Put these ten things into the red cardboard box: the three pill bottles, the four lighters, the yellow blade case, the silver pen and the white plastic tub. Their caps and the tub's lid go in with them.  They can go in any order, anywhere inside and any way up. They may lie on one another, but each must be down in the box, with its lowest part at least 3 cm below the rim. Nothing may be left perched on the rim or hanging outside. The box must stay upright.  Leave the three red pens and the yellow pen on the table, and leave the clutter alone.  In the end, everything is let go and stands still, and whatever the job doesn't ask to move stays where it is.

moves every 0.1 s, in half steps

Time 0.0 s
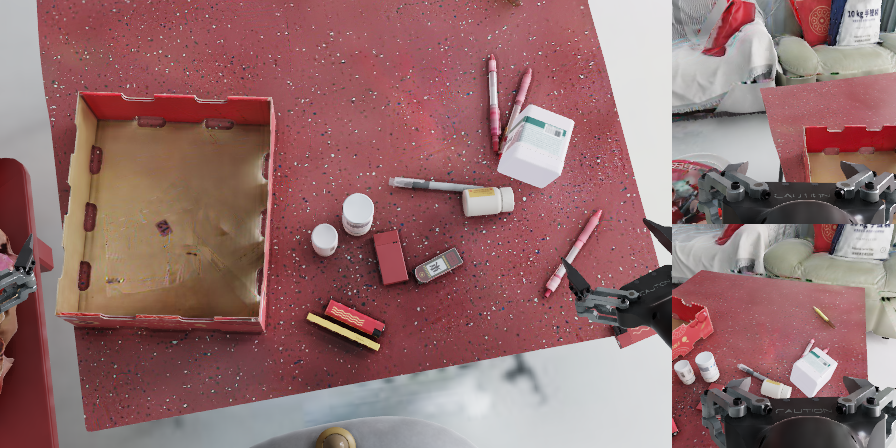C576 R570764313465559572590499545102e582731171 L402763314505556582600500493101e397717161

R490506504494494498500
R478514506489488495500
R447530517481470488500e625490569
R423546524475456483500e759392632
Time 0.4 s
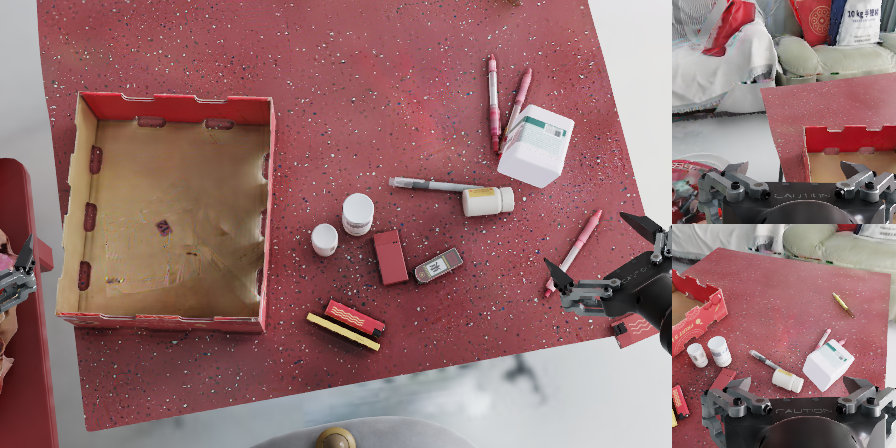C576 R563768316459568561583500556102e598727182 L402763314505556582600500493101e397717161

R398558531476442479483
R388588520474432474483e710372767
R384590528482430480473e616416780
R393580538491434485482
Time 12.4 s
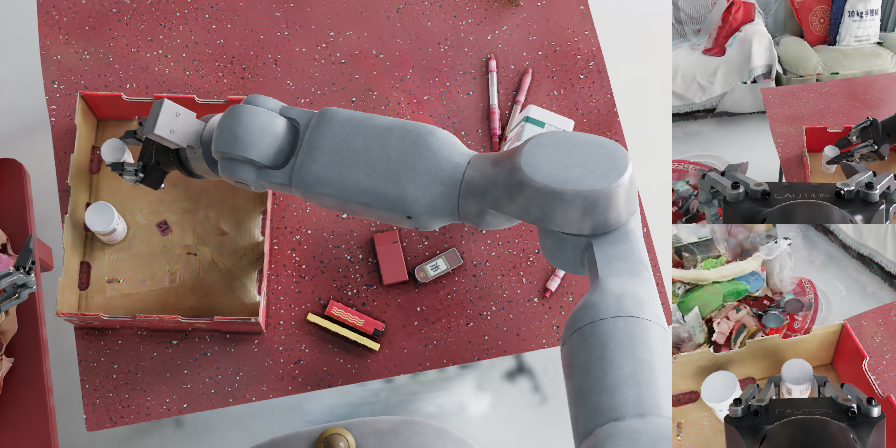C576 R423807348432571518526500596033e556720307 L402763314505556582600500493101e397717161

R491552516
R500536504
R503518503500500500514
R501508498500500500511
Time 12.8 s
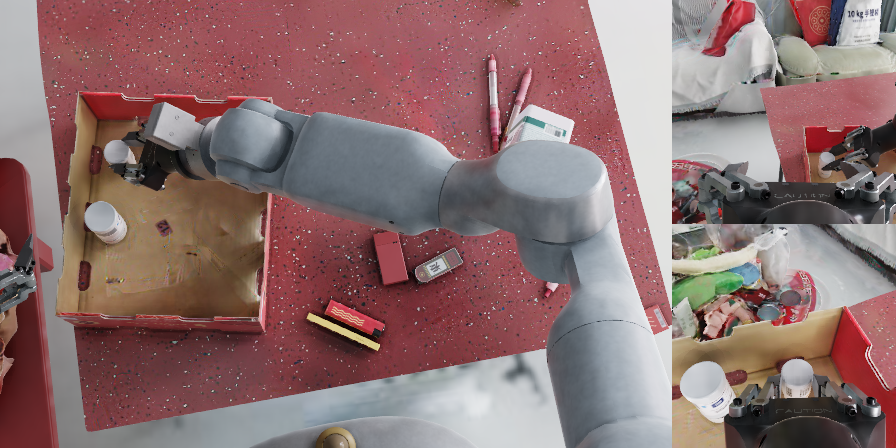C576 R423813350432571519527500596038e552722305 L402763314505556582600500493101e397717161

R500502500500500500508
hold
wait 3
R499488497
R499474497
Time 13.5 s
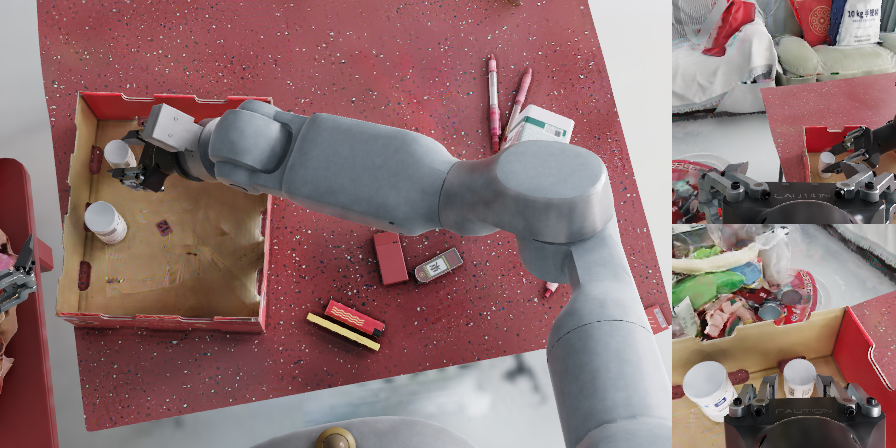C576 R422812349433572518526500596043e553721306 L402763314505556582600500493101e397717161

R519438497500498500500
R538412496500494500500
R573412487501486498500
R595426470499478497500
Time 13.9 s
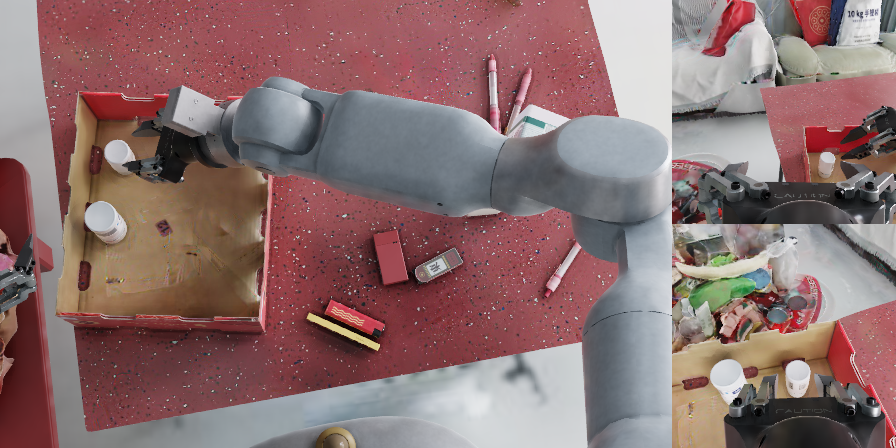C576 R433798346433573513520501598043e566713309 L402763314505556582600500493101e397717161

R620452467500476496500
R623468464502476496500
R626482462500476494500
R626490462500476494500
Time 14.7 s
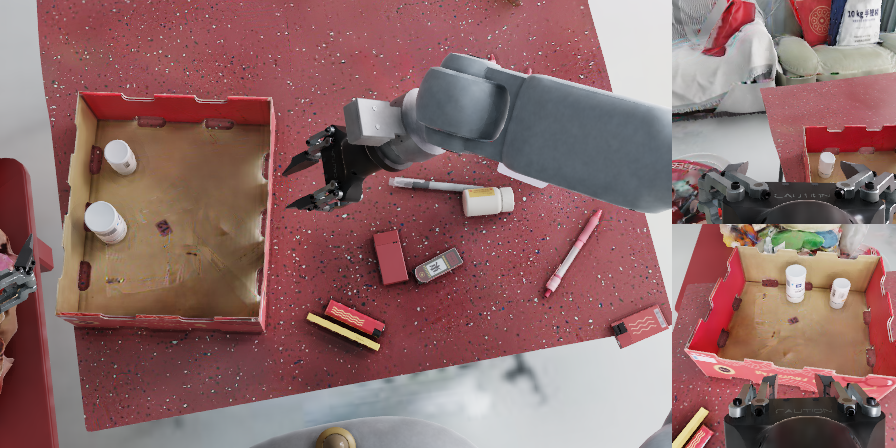C576 R485794331438577489484501599043e604697300 L402763314505556582600500493101e397717161

R630520468502478494500
R629520467502478494500
R627528466500478494500e555494451
R623532469500478494500e549502451
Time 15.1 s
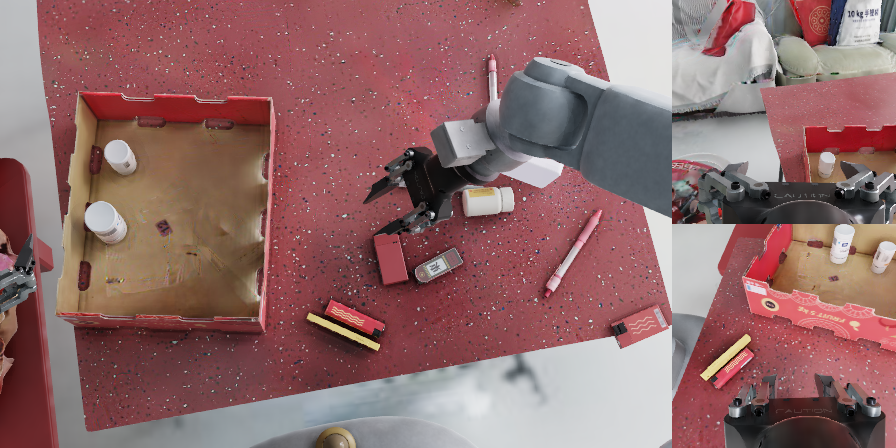C576 R511799323444580479466501594043e616693292 L402763314505556582600500493101e397717161

R618540471502480496500
R616544472502482494500
R597548475500486494500
R575546481500488496500
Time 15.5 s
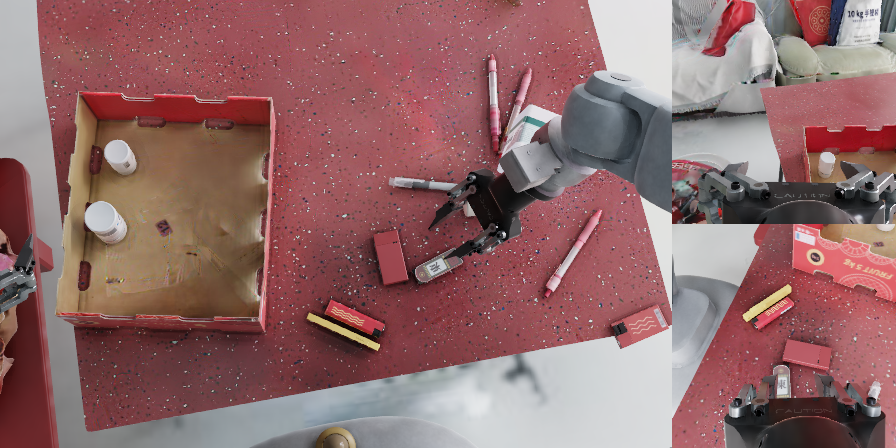C576 R531808317449582473454500589043e621693286 L402763314505556582600500493101e397717161

R543538490501494498500
R523530497e502518490
R509516499e501516492
R502504501
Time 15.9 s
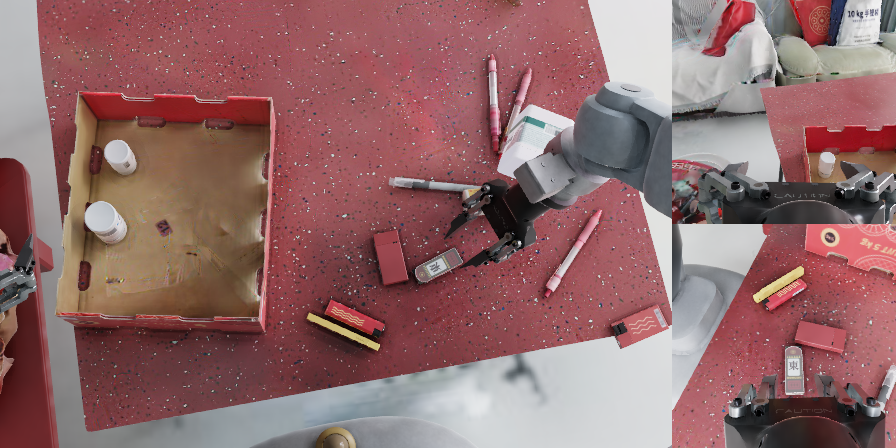C576 R536813316450582473453501588043e621695284 L402763314505556582600500493101e397717161

hold
hold
hold
R496512494
R490526487500498500500
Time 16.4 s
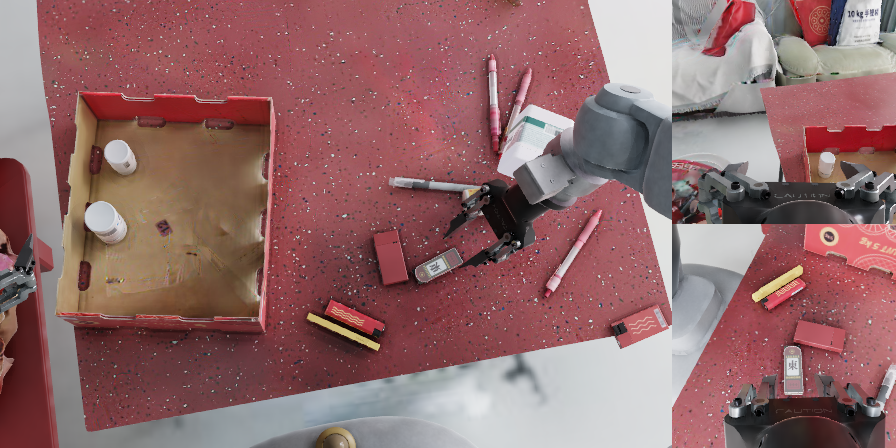C576 R535814316450582473453500588043e621696285 L402763314505556582600500493101e397717161

R481536483
R476538484
R483530489
R490520492
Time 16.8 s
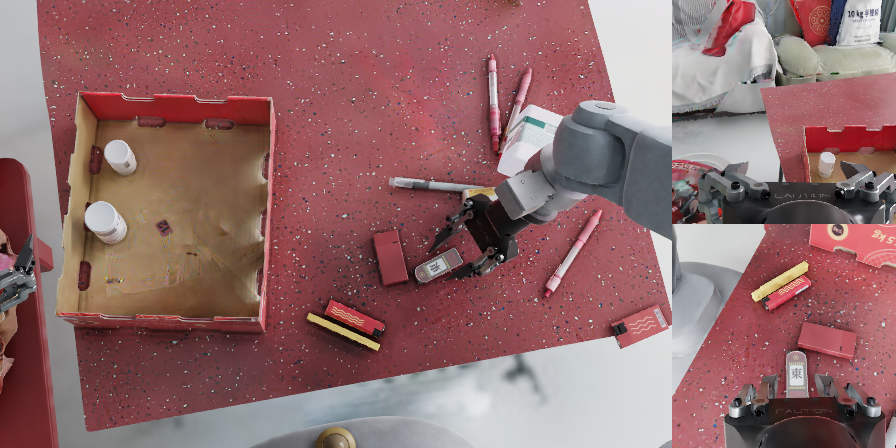C576 R531820313450582472452500588043e618699286 L402763314505556582600500493101e397717161

R496510498500500500467
R499506497500500500467
R500502500500500500476
R500502500500500500487
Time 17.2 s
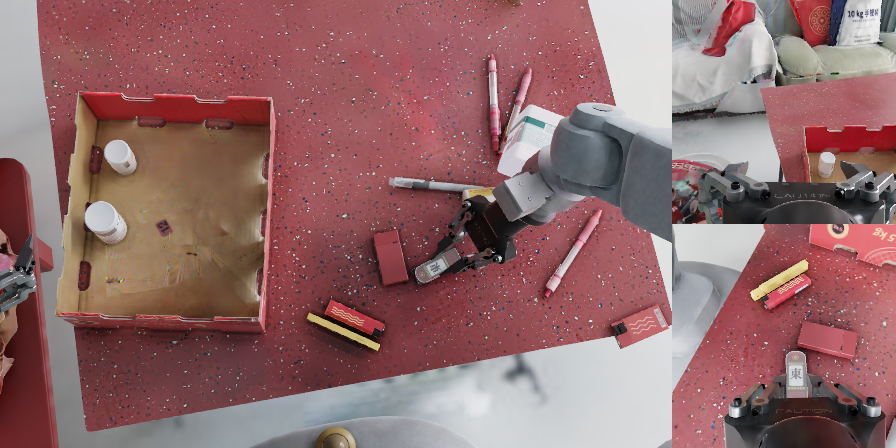C576 R531821313450582472452500588023e618700286 L402763314505556582600500493101e397717161

R500502500500500500487
R500502500500500500487
R500488500
R500472500
R481438509500506500490
R459414520500514500490
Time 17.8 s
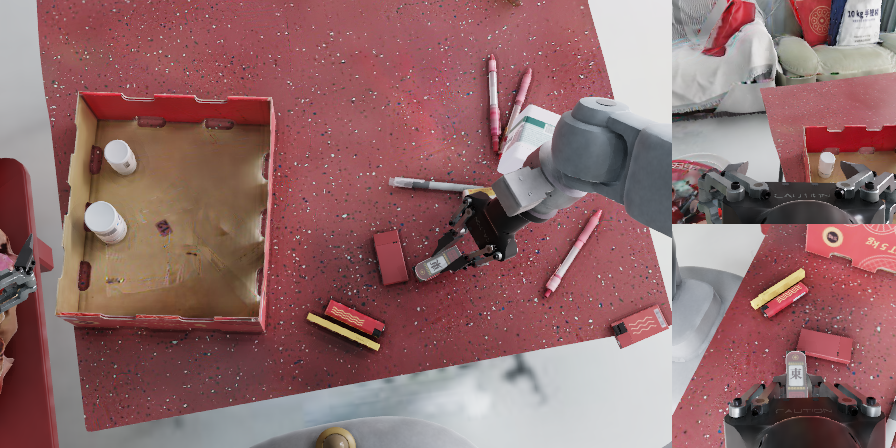C576 R529814314450583473455502589023e619697286 L402763314505556582600500493101e397717161

R421408534501522503490
R401416541501528503490
R384428545503530503490e484518513
R379436547503532503490e473532517
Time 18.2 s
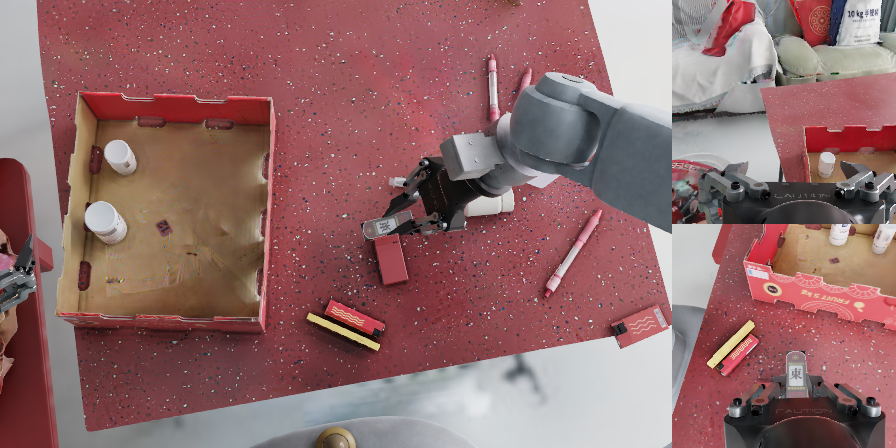C576 R510799324446583486476501597023e617697288 L402763314505556582600500493101e397717161

R375450541501534503490
R376460544499534502490
R373468545499536502490
R376476548501536503490
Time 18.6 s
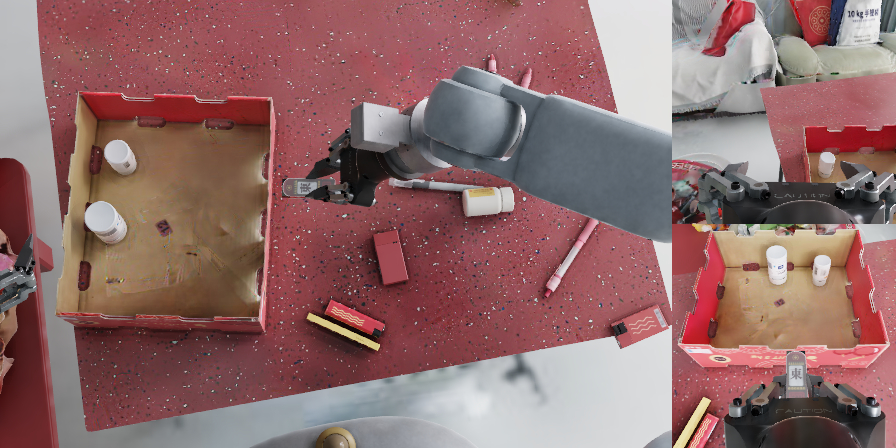C576 R485792334444583501503501600023e606705295 L402763314505556582600500493101e397717161

R375488546501536503490
R376498548499538502490
R375512546499536502490e388494566
R386522556502534496490e379500556
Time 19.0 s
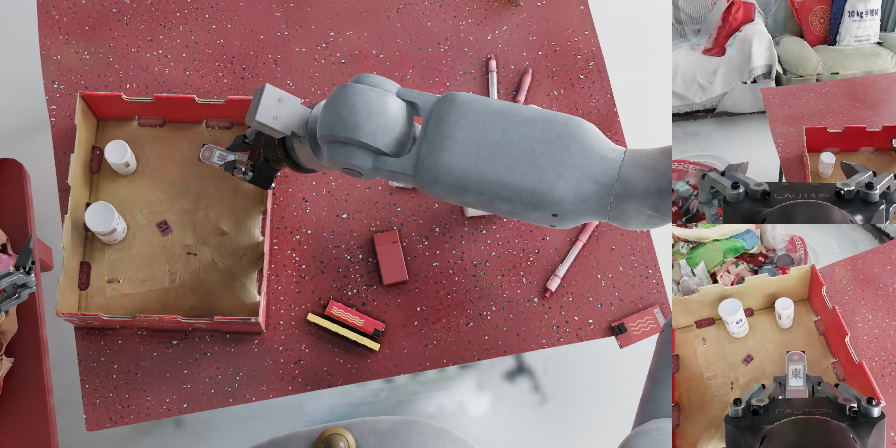C576 R459793344445582516530501595023e586711304 L402763314505556582600500493101e397717161

R393546553501534498490
R400564547500532500490
R431588530498524499490
R451592525500518500490e417526496
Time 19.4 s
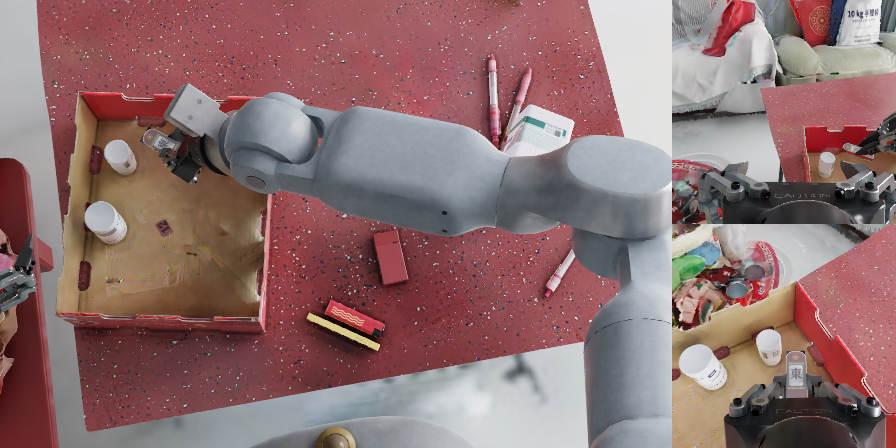C576 R440806351449582527548501588023e564720306 L402763314505556582600500493101e397717161

R483584521501512498490e445508501
R497570512
R502544510
R502532501
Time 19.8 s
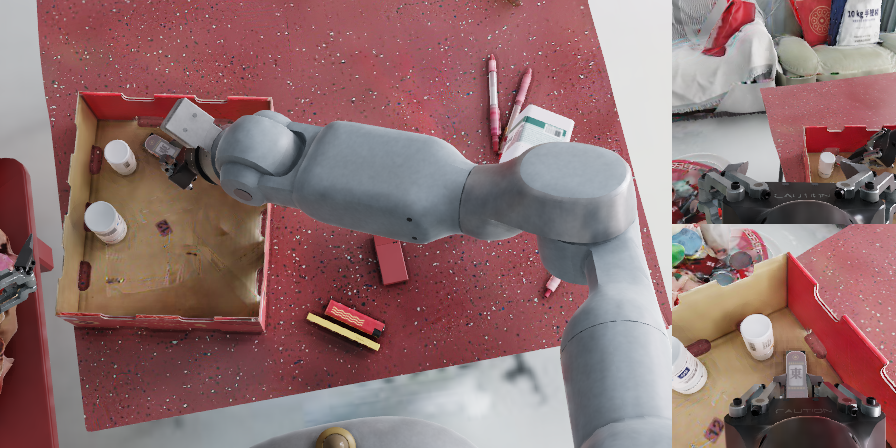C576 R439819354451582529551500586023e557722305 L402763314505556582600500493101e397717161

R500514500500500500514
R502504501500500500511e493480512
R500500500500500500508e495480513
R500494506
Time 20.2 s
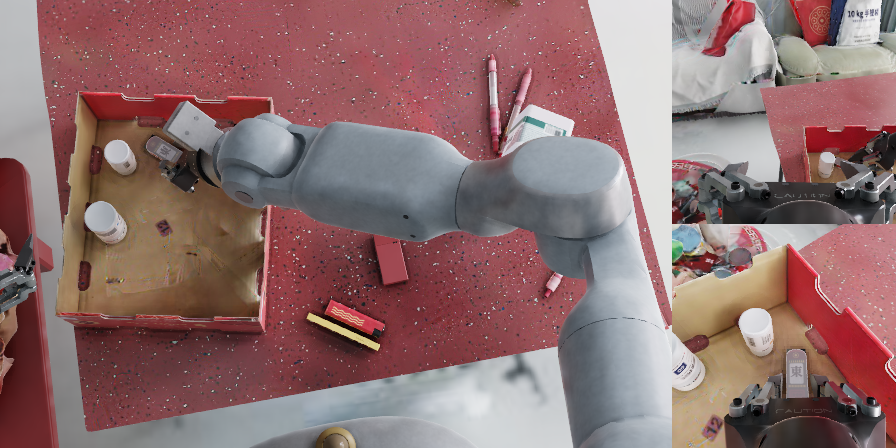C576 R439820353451582529551501586032e556720306 L402763314505556582600500493101e397717161

R497496503
hold
hold
R499496502
R499496502
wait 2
R499482502
R502468501
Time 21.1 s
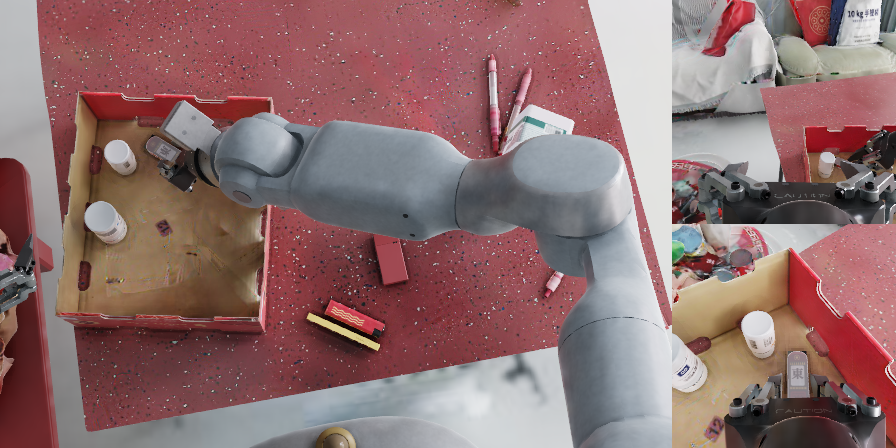C576 R439818353451583529551500586032e557719307 L402763314505556582600500493101e397717161

R512432498500498500500
R520406493498496499500
R547394481498486499500e576420531
R574400463498476499500e597402527
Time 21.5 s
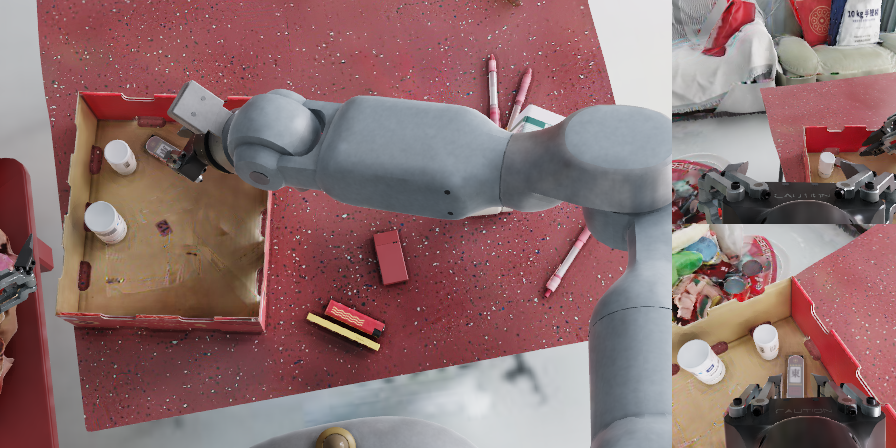C576 R446801350450584524545501589032e568709311 L402763314505556582600500493101e397717161

R609432456500470496516
R614454444499468493516
R623480438497468492527
R621488442499466493519e588418482
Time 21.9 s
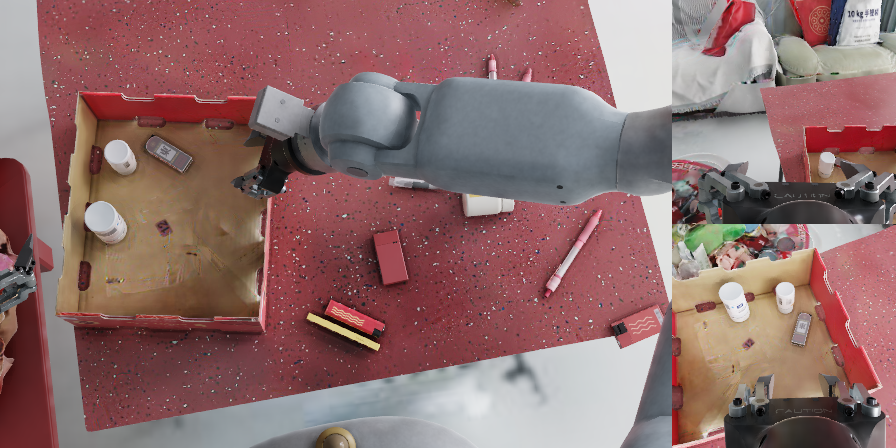C576 R470793339450586511523501597056e589693310 L402763314505556582600500493101e397717161

R627506444499468491528e576424478
R624512446499468491519
R625526444497468492519
R624532446499470493511
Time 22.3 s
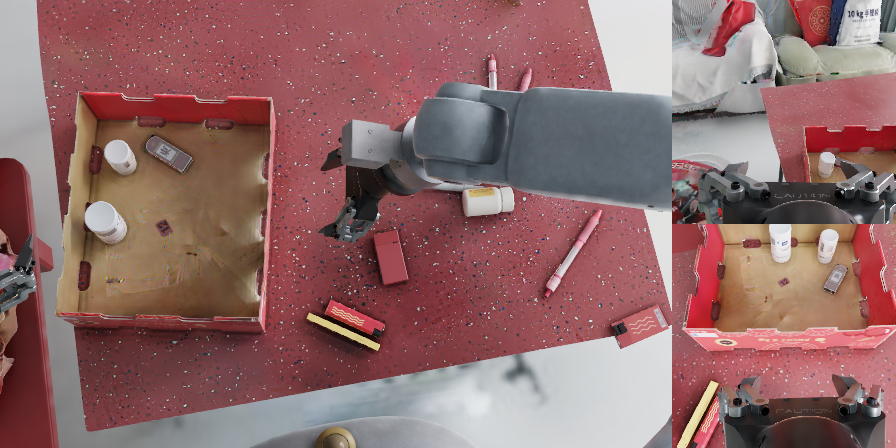C576 R495797328454589499499500600083e603682304 L402763314505556582600500493101e397717161

R618544450499472491506
R612550449499472493500
R588554461500478496500
R572556473500486496500e524520480
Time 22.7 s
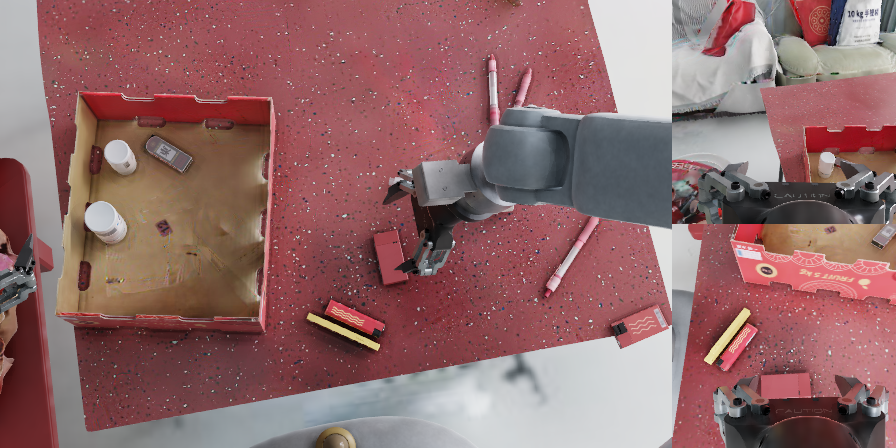C576 R515807319458590492481500598087e611680298 L402763314505556582600500493101e397717161

R537544483499492497500e511524489
R519534491
R503514499
R501506498
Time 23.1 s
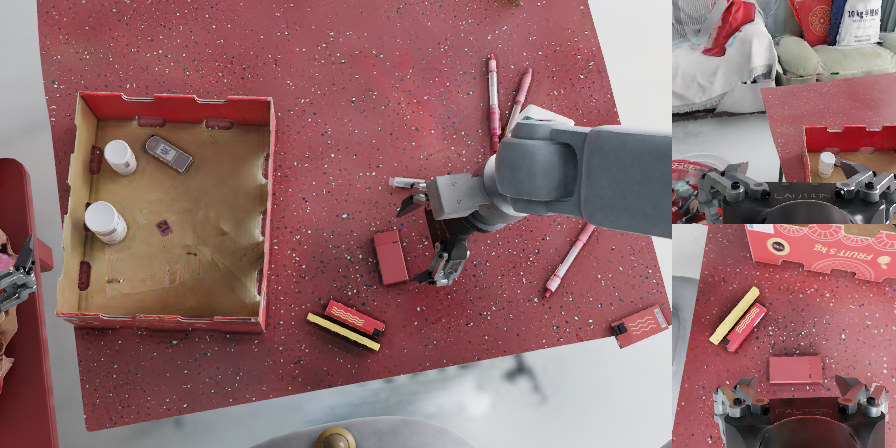C576 R519812317459591490479501598087e612683297 L402763314505556582600500493101e397717161

hold
hold
R494516500
R487530499
R483540495
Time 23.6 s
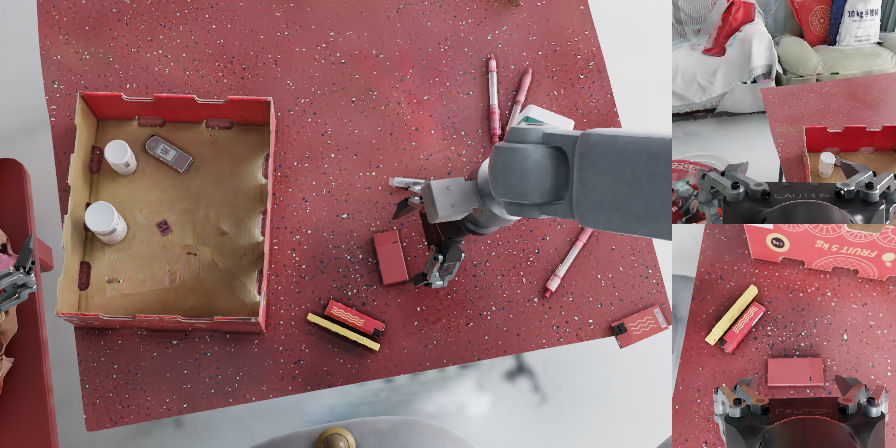C576 R517816317459591491479501598087e610685299 L402763314505556582600500493101e397717161

R483542495
R487532495
R492520499
R496508500500500500468
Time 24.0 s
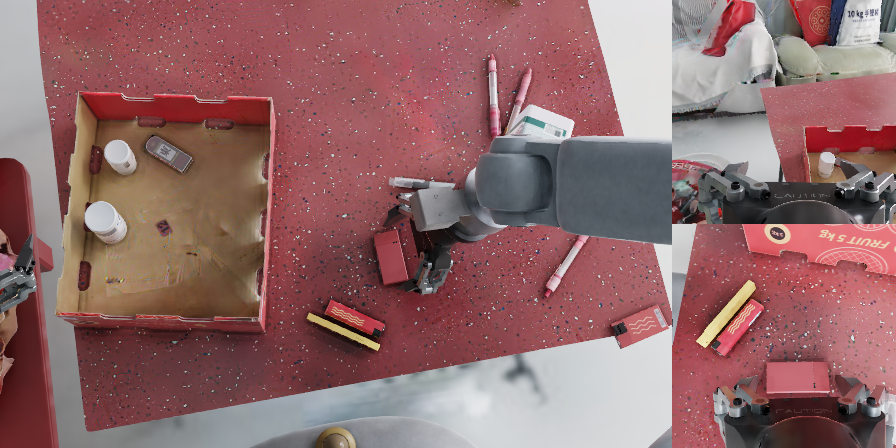C576 R515822316459591490479501598083e606689301 L402763314505556582600500493101e397717161

R497502501500500500468
R500500500500500500476
R500500500500500500486
R500500500500500500486
R500500500500500500486
R500484500
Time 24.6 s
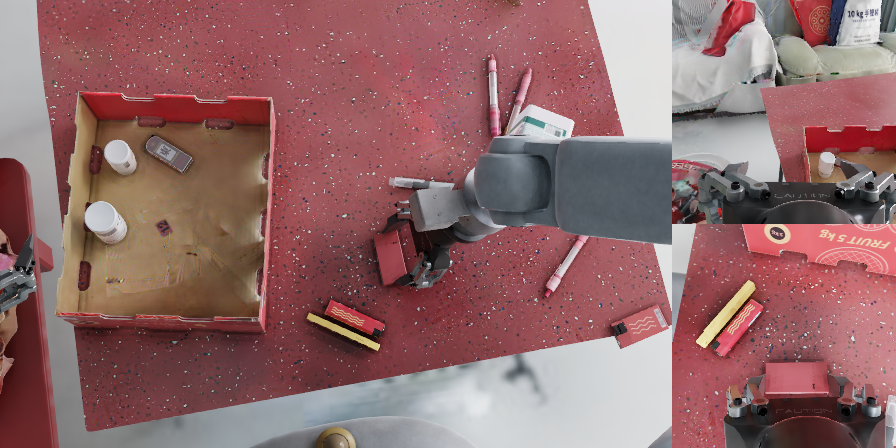C576 R515822316459591490479501598069e606688301 L402763314505556582600500493101e397717161

R500466500
R480428507
R459400509499504502490
R417392517501506507490e502482501
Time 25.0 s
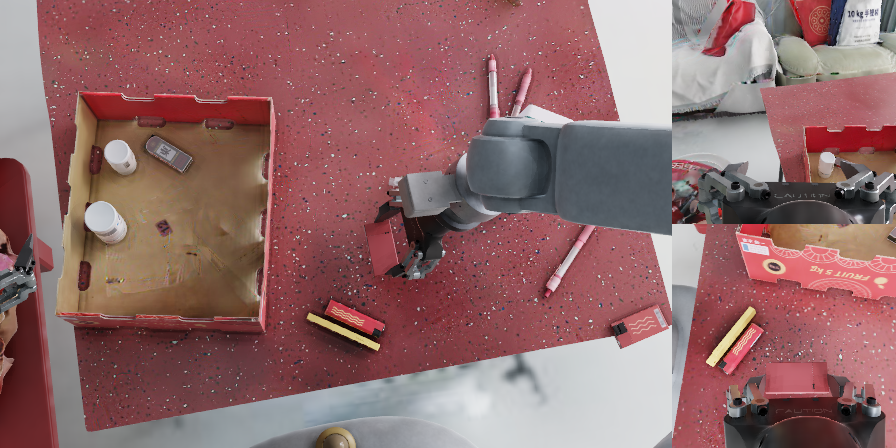C576 R510808318459591491481501598069e607683301 L402763314505556582600500493101e397717161

R394404521501508509490e484498513
R370424520498508510490
R365442522498508510490
R360464529501510509490
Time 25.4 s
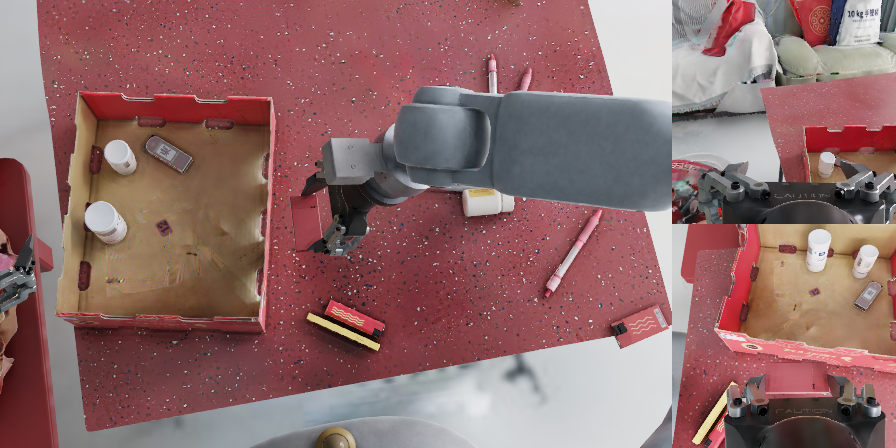C576 R484794322453588493487501599069e598685307 L402763314505556582600500493101e397717161

R360480529501512509490
R358500523498512510490
R361512527499512508490
R370538526499512508490
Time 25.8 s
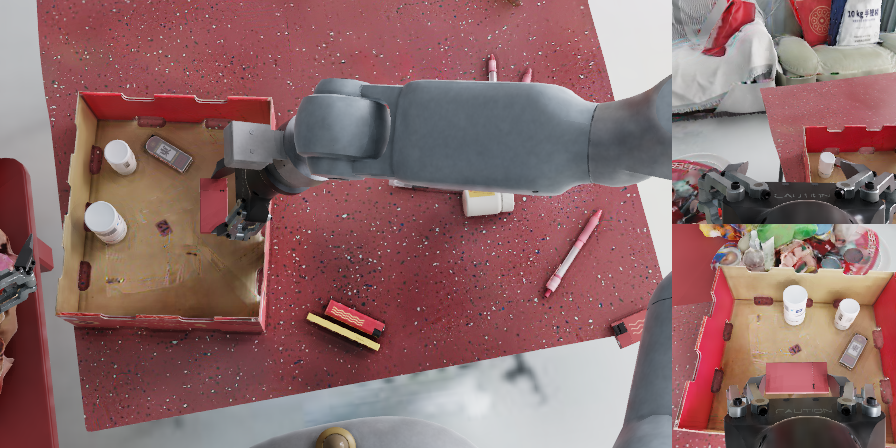C576 R455794327447585497495501600069e578695313 L402763314505556582600500493101e397717161

R372554527501510509490
R404582523500510504490
R425594519498508504490
R465592516499506502490
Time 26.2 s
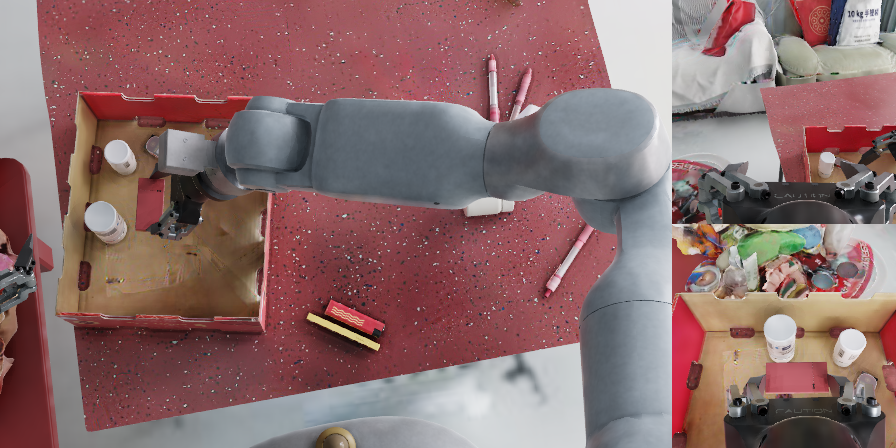C576 R435809331443582500500500600069e560707313 L402763314505556582600500493101e397717161

R487584510
R500558506
R502536501
R503516503498500499514
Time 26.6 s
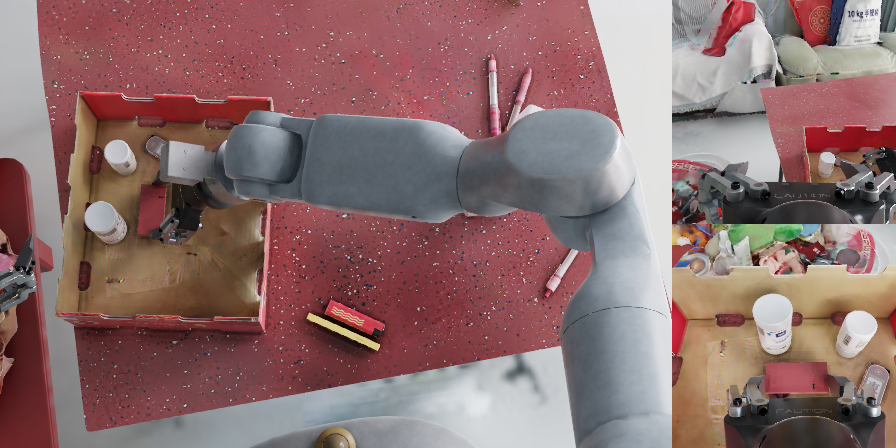C576 R435819332443582500501500600069e555712311 L402763314505556582600500493101e397717161

R503506499498500499511
R498500499500500500508
hold
hold
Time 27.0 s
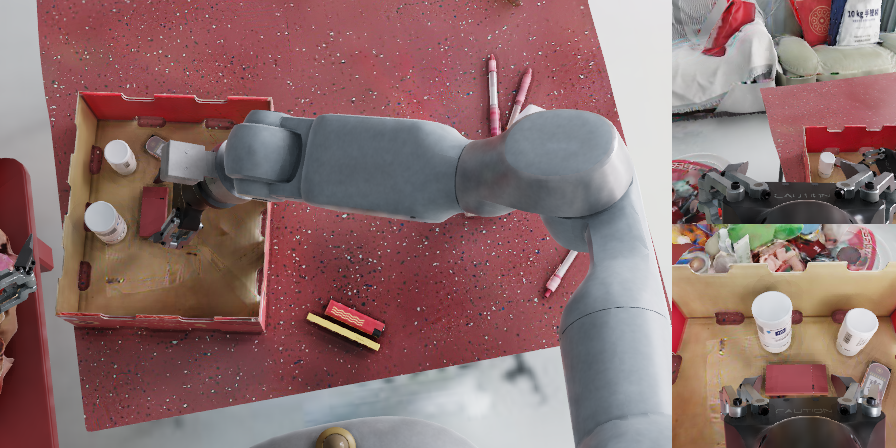C576 R435820332443582500501501600079e555712311 L402763314505556582600500493101e397717161

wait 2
R500484500
R502468501
R518428503500508500500
R537400505502514501500
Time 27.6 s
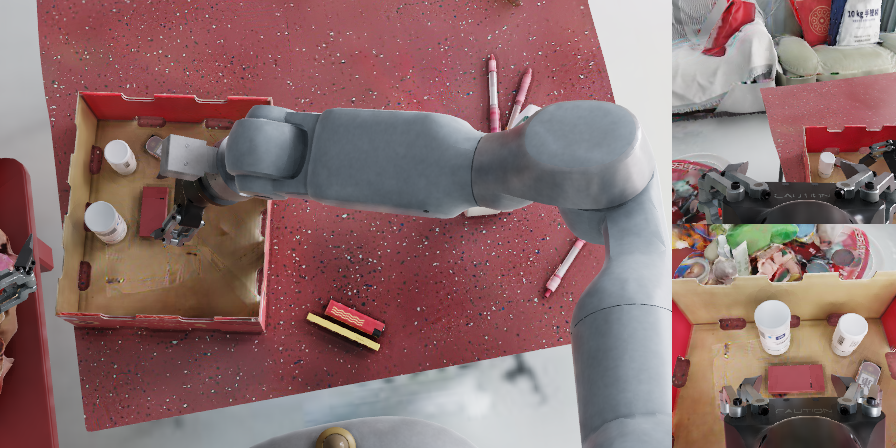C576 R438811332444583503506501600079e561710311 L402763314505556582600500493101e397717161

R571398497501526503500
R600410489499538502500
R625440480497544501500
R625456476498544504500e629496450
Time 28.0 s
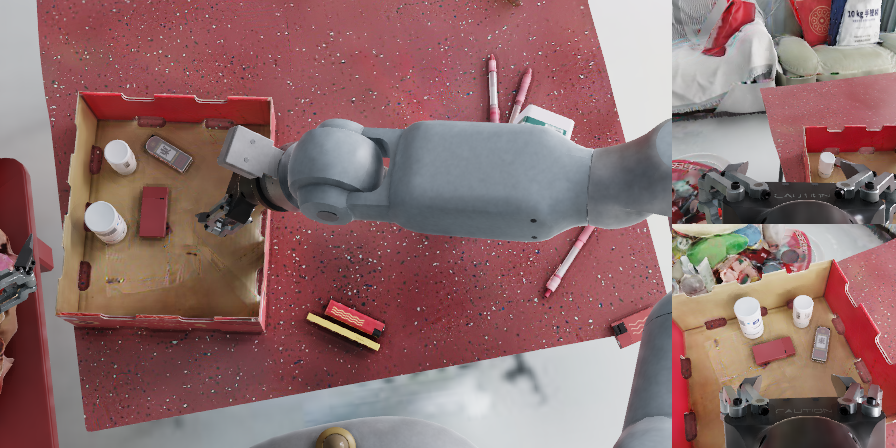C576 R460796334447583520535500594079e586707306 L402763314505556582600500493101e397717161

R634478475498546504505e619494443
R636486481499548502505
R639500478497550501506
R637502483497550501500
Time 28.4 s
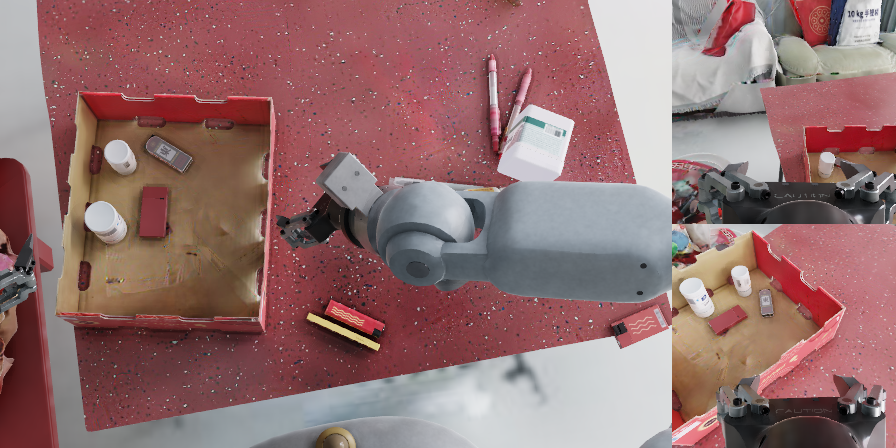C576 R489794332457582538567500575084e608706293 L402763314505556582600500493101e397717161

R640512482497550501505
R638514486500550500500
R639524484498550499500
R638526486497550501500
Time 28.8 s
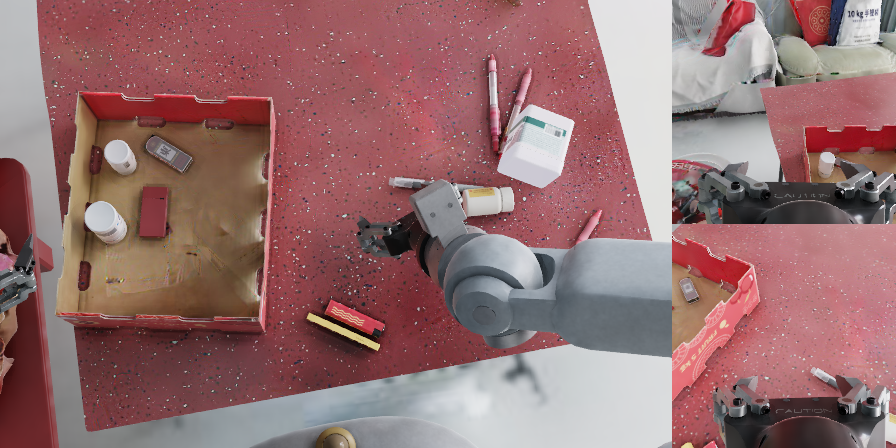C576 R518797331474582551589501545088e622704279 L402763314505556582600500493101e397717161

R637532488498548499500e550494426
R637536488498548499500e542496431
R613538488498540499500
R596538492498532499500
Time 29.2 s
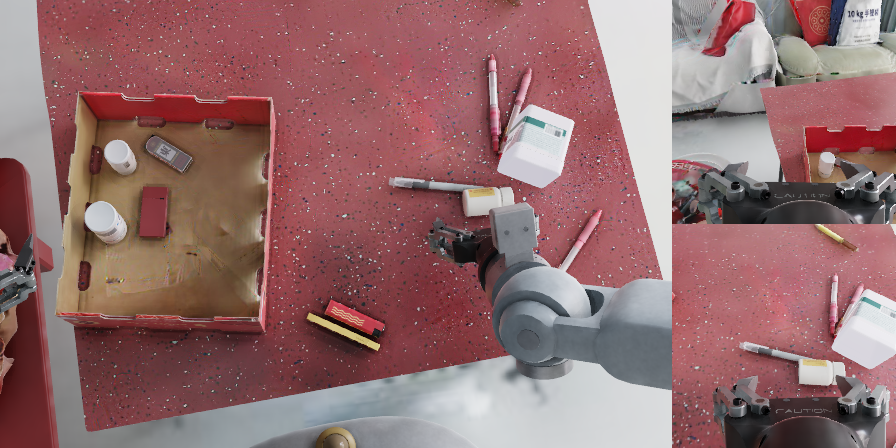C576 R543804330490582556599501516088e629702268 L402763314505556582600500493101e397717161

R560530497500522500500
R540524497501512498500
R514514497
R505506498
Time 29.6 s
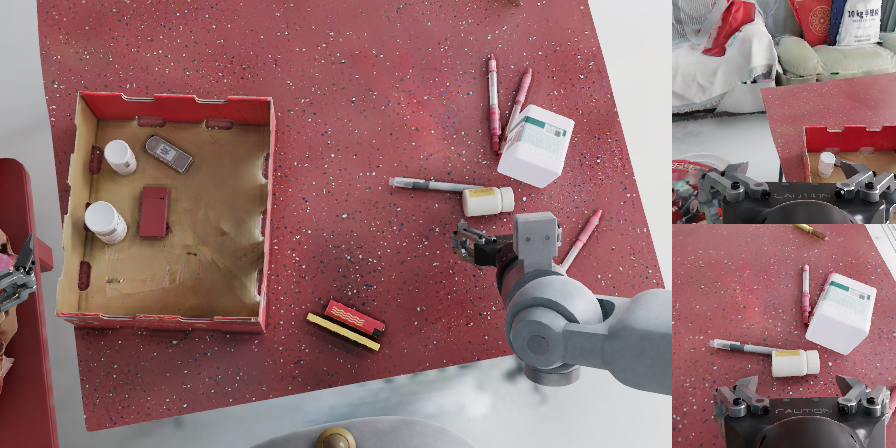C576 R550808329495582557600500508088e630702266 L402763314505556582600500493101e397717161

hold
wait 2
R500508511500496500500
R500518522500492500500
R501532535500492500500
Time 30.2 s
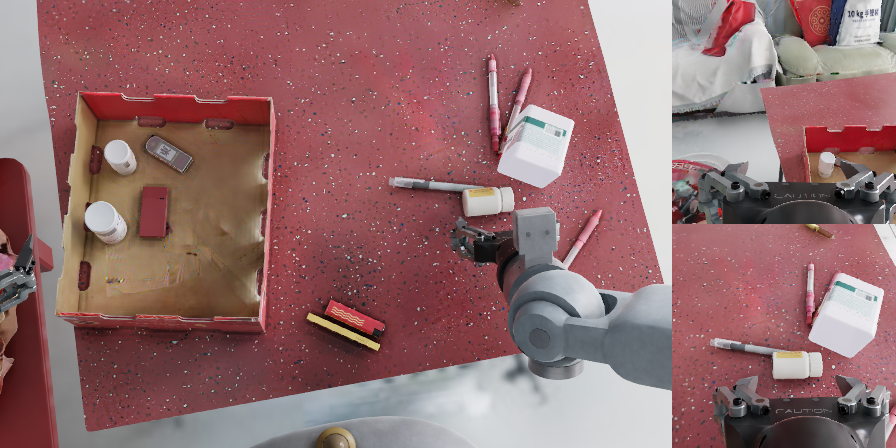C576 R549811331493582556599501512088e629703267 L402763314505556582600500493101e397717161

R499544543
R502544538
R502536531
R502524520
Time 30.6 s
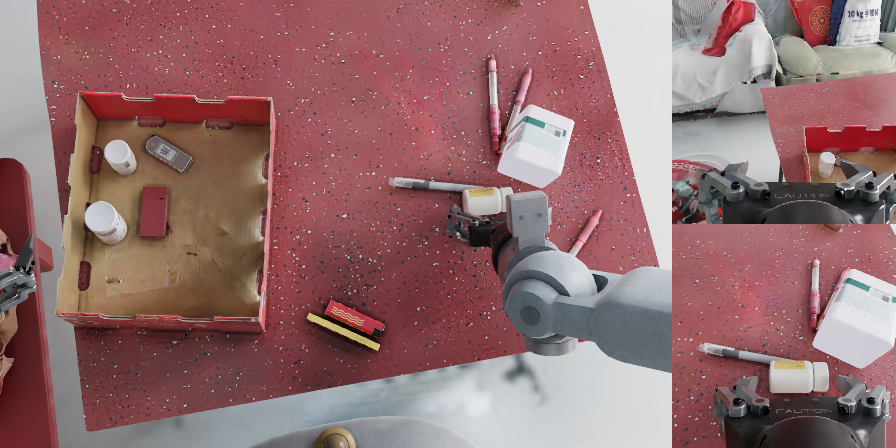C576 R549819338492582556599501513088e627707269 L402763314505556582600500493101e397717161

R503516514
R501506507501498498462
R500502504500498500462
R501500503500500500472
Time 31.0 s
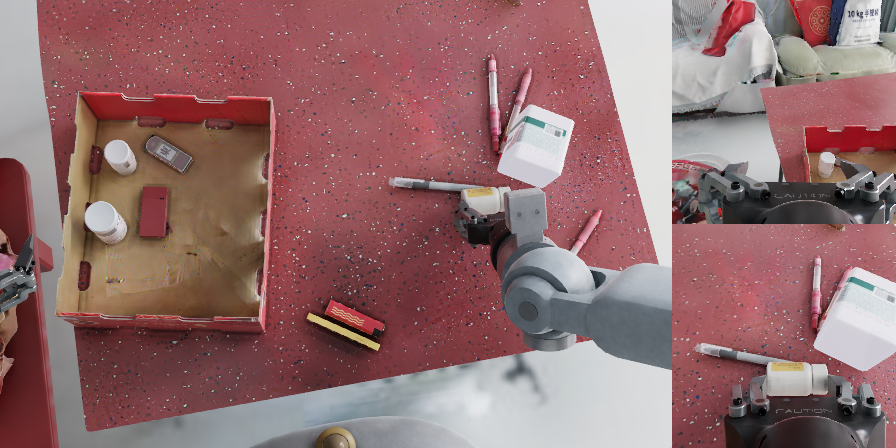C576 R548820339492582556599501514063e626708270 L402763314505556582600500493101e397717161

R503500503500500500487
R504500502500500500488
R502500501500500500488
hold
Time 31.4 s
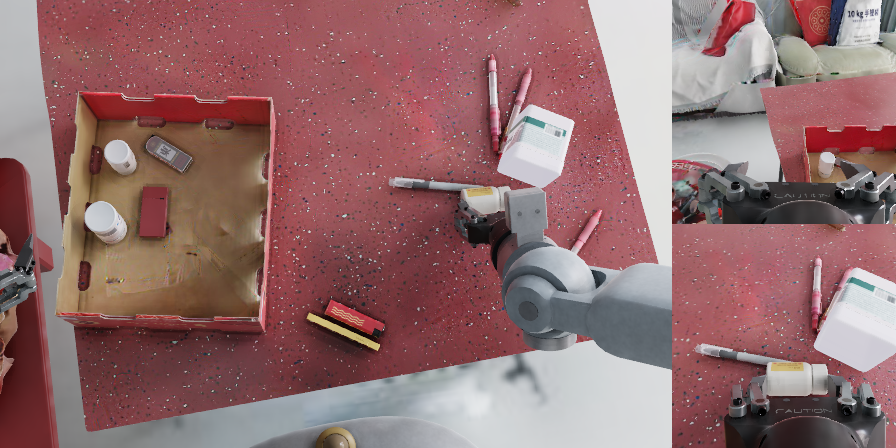C576 R549820339491582556599501514063e626707270 L402763314505556582600500493101e397717161

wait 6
R502484501
R502470501
R478436500502492501490
R458412496502486501490
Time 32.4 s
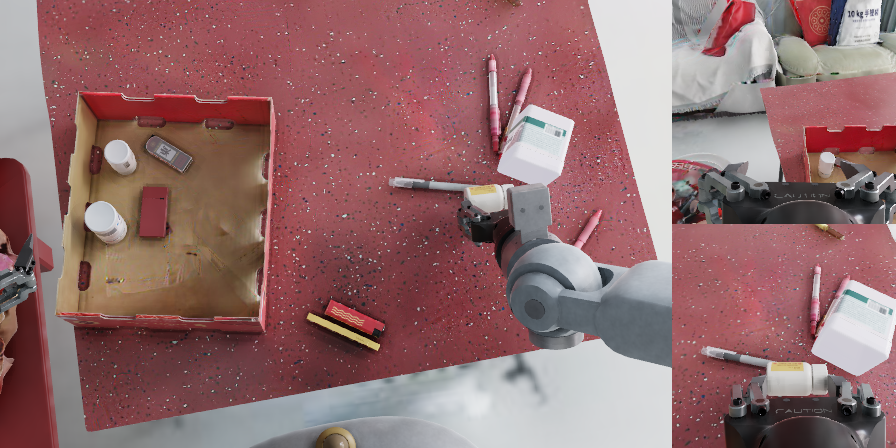C576 R548813338491583555599500517063e628704269 L402763314505556582600500493101e397717161

R414412488501470503490
R381426479501456503490
R366440474501448503490e486520514
R363448471501446503490e477528519
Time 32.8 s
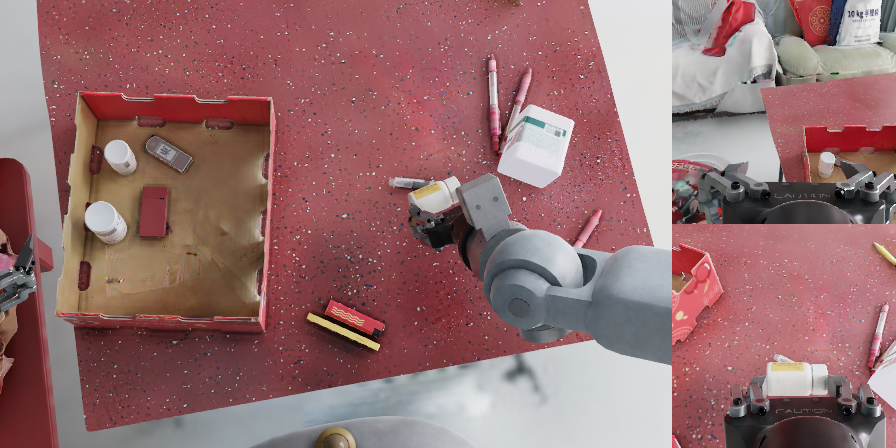C576 R526799333474583549588500547063e626704272 L402763314505556582600500493101e397717161

R364458472500448504490
R362462473501448503490
R363468476502448501490
R362474473501446503490
